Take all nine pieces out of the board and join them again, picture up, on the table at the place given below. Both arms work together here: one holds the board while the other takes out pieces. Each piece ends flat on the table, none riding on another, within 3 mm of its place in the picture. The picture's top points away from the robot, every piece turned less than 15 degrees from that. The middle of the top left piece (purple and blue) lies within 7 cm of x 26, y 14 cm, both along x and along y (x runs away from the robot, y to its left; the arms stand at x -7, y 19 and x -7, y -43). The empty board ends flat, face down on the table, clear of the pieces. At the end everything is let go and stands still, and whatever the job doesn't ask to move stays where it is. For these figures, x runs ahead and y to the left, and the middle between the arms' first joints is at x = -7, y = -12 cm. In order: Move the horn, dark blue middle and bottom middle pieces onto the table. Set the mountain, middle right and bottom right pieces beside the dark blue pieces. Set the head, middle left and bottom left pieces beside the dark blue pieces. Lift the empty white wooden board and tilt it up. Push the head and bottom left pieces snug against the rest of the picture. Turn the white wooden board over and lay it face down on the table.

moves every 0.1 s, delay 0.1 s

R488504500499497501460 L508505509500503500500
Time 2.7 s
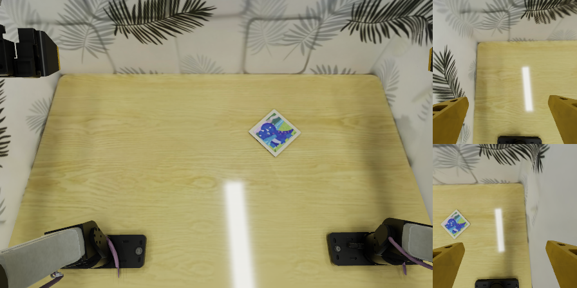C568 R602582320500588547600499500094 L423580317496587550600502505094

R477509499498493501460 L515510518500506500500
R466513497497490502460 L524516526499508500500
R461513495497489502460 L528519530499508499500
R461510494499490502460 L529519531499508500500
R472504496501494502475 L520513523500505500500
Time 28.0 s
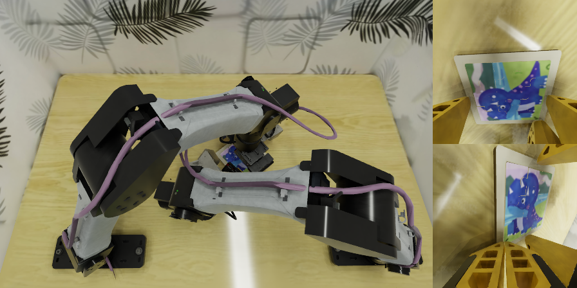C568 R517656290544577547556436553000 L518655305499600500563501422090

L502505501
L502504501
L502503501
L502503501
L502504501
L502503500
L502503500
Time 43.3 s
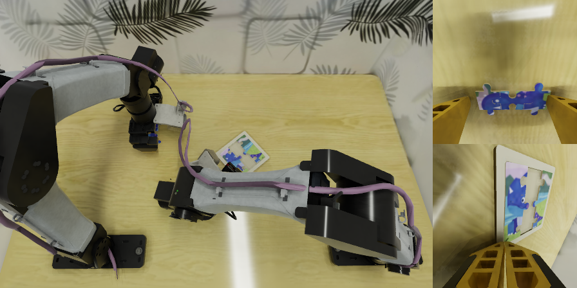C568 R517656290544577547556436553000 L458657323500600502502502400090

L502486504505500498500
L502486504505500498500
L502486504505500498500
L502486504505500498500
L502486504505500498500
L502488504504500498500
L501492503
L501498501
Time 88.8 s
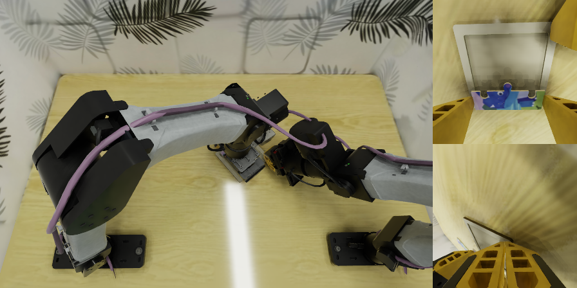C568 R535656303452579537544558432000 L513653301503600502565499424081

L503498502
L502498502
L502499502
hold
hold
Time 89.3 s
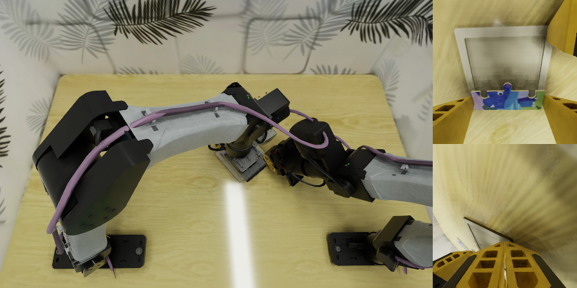C568 R535656303452579537544558432000 L514652301504600502565499424081

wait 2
L492495509
L485489517500502500500
L474488523501507501500
L464489528501511501500
L460492526501515502500
L468498516500514502500
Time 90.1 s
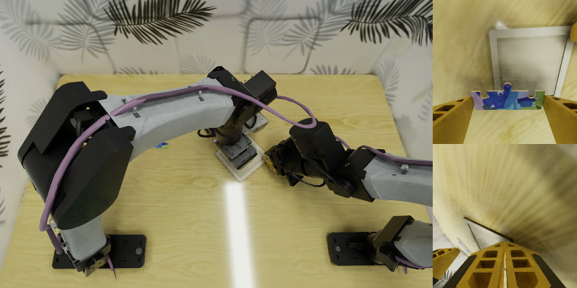C568 R535656303452579537544558432000 L508648309505600504562500422081

R499497501501500501500 L465503510499516504500
R498494502502500501500 L461506508498518504500
R497491503503500502500 L455505511499520504500
R498490503503500502500 L463503509499516503500
R497487505504500503500 L464503507499517503500
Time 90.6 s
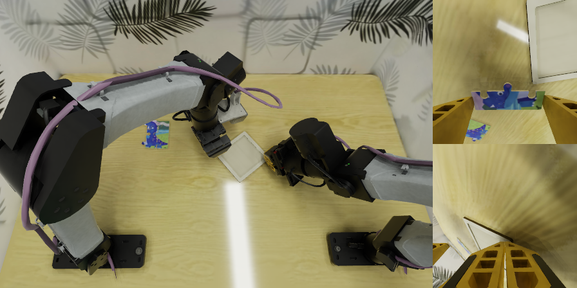C568 R535656303452580537544558432000 L494648316503600503550501413081

R495483506505500504500 L462504506499520503500
R493479508507500506500 L455505505498522503500
R492475509507498505524 L450505506499521503500
R490471512508497504524 L451505504499522502500
R486466515509496503516 L453506502499524502500
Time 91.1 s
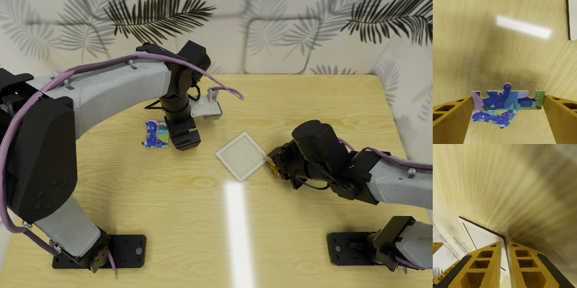C568 R537655301453581536545557431015 L478648320501600502533502405081

R485470517509493500500 L454508501499524501500
R483469521511490499500 L454511500499523501500
R482471523512489497500 L454512499499522501500
R483475520511491499500 L468510499499518501500
R484479519511488496500 L473514500500514500500
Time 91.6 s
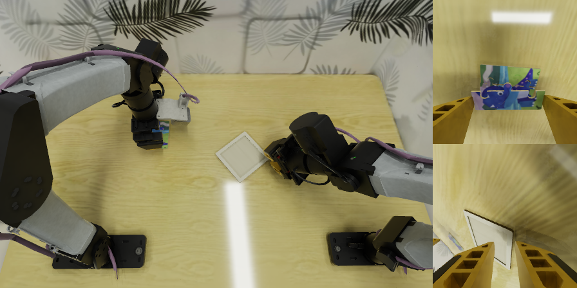C568 R536652302456584533556554437023 L459649321500600501512501401081

R485480521511486494500 L475518500500510500500
R484479522511488496500 L480518498499507500500
R483478523512486495500 L487512499499505500500
R485480522512483493500 L495509499499504500500
R484481523511480491500 L498508496498503500500
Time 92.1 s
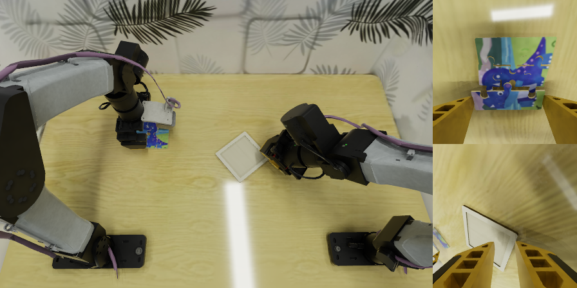C568 R535652303462588527572547449023 L452652322500600502504502400081

R483481523511479490500 L498509495498502500500
R485482521511478490500 L498509494498502500500
R486483520510477490500 L498509494497502500500
R486485519509476490500 L498507494497501500500
R485485519509475490500 L499505497
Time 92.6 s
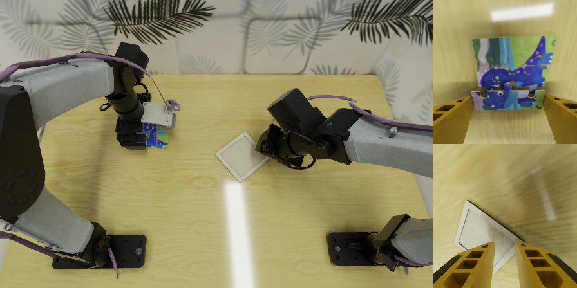C568 R533652306471593520589534471023 L452653322500600502502502400081

R486485518509475491500 L499505496
R486485517508475491500 L499505497
R486486516507475492500 L499503498
R486487517506474492500
R487487516505474492500
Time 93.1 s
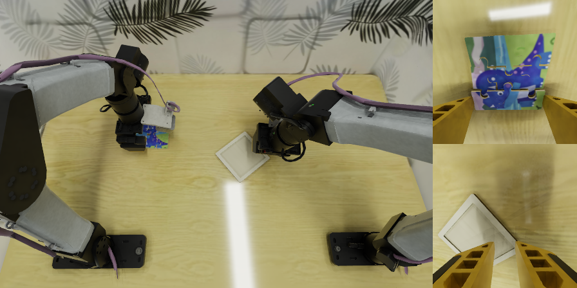C568 R532652308481597512598520500023 L451654321500600500501500400081

R487487516505474492500
R488488515504474493500
R488489514503474493500
R489489513502473494500
R489490513502473494500
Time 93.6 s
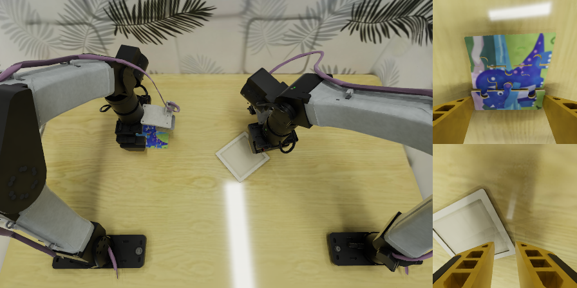C568 R531652310491600503595507529023 L451654321500600500502500400081

R489491512501473495500
R489492512500473495500
R489495511501479497500
R489497511503485499500
R490499510504490501500
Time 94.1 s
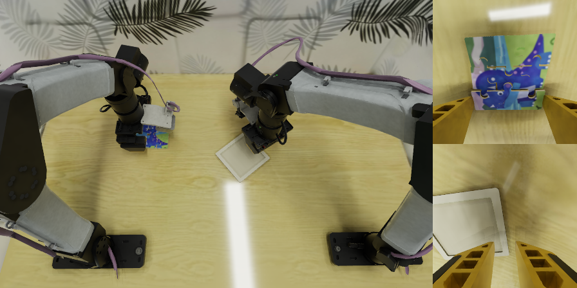C568 R531653311501600495583501556023 L451654321500600500502500400081

R488499512505492502500
R487498513505494503500
R486496513506496504500
R485494514506498505500
R485492514506499505500
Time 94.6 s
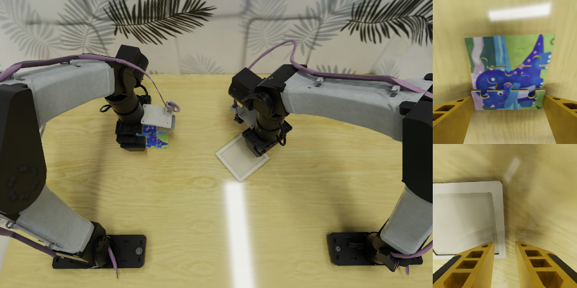C568 R532655310505600493579501562023 L451654321500600500502500400081

R485492514506499505500
R485492514507499505500
R486493513506499505500
R489495510505500504500
R493496507503500503500
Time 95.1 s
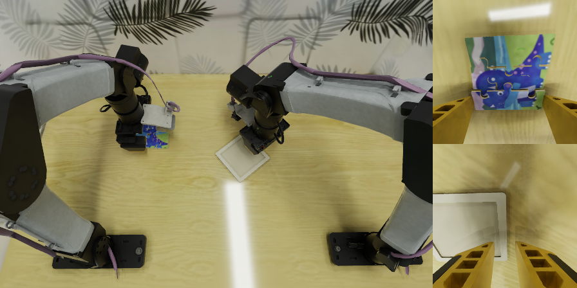C568 R530654312502600497578501563023 L451654321500600500502500400081

R496498504
R499499502
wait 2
L499503500
L497505500
L496508499
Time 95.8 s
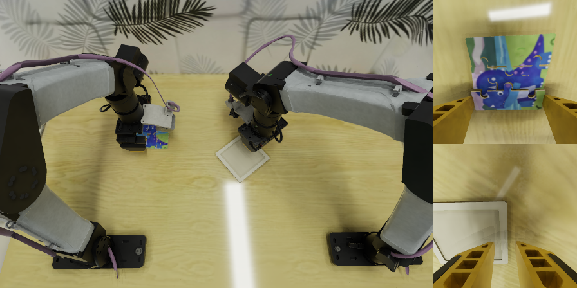C568 R528653313500600498578501563023 L451654321500600500502500400081

L495510500
L497508499
L498507498
L499506497
L499505497
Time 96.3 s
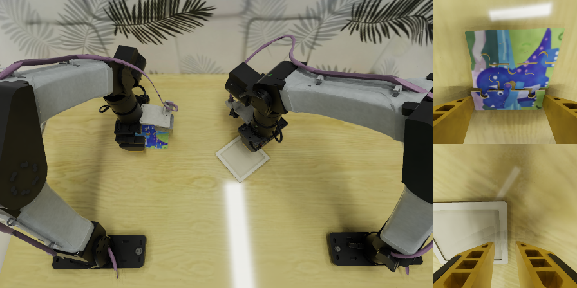C568 R528653313500600498578501563023 L450656322500600500503500400081

L499505496
L499505496
L499504497
L500502499
hold
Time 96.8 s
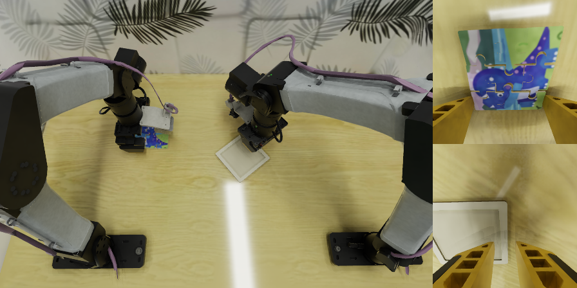C568 R528653313500600498578501563023 L450657321500600500502500400081

hold
hold
hold
hold
R500502499 L500499500500501500507
R500505498 L500499500500501500507
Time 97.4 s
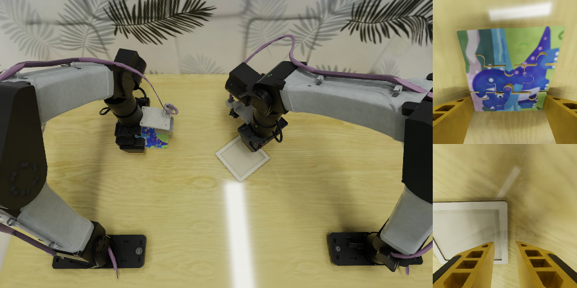C568 R528653313500600498578501563023 L450657321500600500502500400082

R500508498501501499500
R502509497
R503512496
R502513496
R502511496
